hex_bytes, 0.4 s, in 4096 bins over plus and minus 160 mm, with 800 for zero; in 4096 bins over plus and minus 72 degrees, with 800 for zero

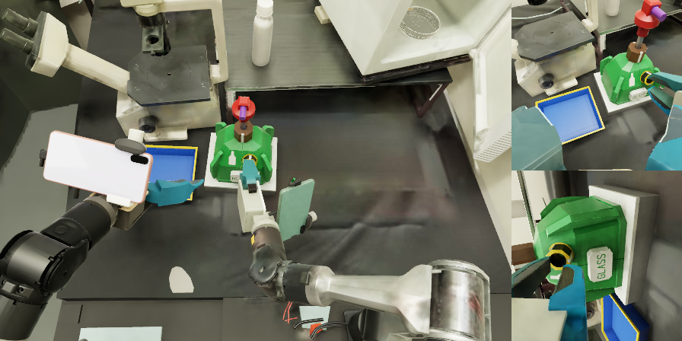R 16 702 360, -10 47 87, -2 88 -48, 16. L -149 586 308, 28 57 77, 94 2 -35, 26. Camera 846, 4 89 46, 100 -5 0

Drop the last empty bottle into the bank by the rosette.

802803793800800800DF3800800800800800800CFD
